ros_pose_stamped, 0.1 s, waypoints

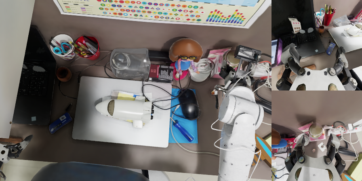R 531 -378 165, 80 -17 -58, -21 -98 0, 81. L 255 351 150, 94 -23 -26, -25 -97 -2, 120. Camera 203 -59 1029, 23 2 -97, 9 -100 0
right_pose: {position: {x: 0.5312, y: -0.3783, z: 0.1653}, orientation: {x: 0.884, y: -0.091, z: 0.456, w: 0.048}}
right_gripper: {position: 0.0813}
left_pose: {position: {x: 0.2547, y: 0.3508, z: 0.1501}, orientation: {x: 0.788, y: -0.105, z: 0.603, w: 0.069}}
left_gripper: {position: 0.1202}

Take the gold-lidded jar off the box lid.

right_pose: {position: {x: 0.5453, y: -0.3790, z: 0.1653}, orientation: {x: 0.883, y: -0.093, z: 0.458, w: 0.048}}
right_gripper: {position: 0.0815}
